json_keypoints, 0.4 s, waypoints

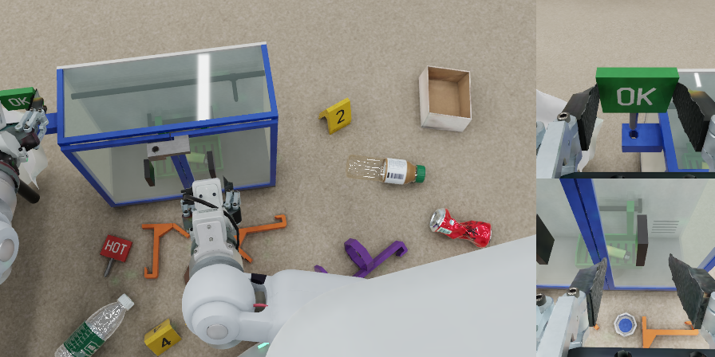R 445 81 275, 79 -7 -60, -11 -99 -2, 51. L 599 332 426, 90 -11 -42, -12 -99 0, 56. Camera 103 66 1172, 34 -9 -94, -25 -97 0
{"right": {"points": [349.8, 90.1, 347.7, 448.8, 116.6, 276.0, 441.2, 46.3, 274.4]}, "left": {"points": [491.3, 345.0, 477.0, 594.8, 294.5, 426.3, 603.9, 369.9, 426.5]}}

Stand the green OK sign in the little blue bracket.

{"right": {"points": [344.7, 91.7, 338.5, 443.3, 115.3, 265.5, 435.1, 46.1, 265.3]}, "left": {"points": [490.7, 345.0, 475.9, 596.9, 314.8, 425.9, 601.0, 349.2, 425.8]}}
